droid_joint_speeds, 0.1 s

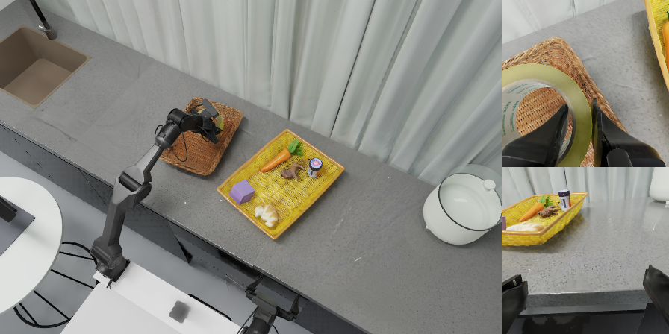R joints 1 -1 0 5 17 3, 174 -279 58, 98 2 -21, 0 -100 -9, 115. L joints -7 128 -137 -9 66 21, 556 180 143, 60 -21 -77, -46 -88 -11, 23. Camera -115 -333 1293, 44 24 -86, 48 -88 0

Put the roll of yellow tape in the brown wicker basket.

[0.00, 0.00, 0.00, 0.00, 0.00, 0.00, 0.00, 0.11, -0.05, 0.37, -0.04, -0.12, 0.10, 1.00]
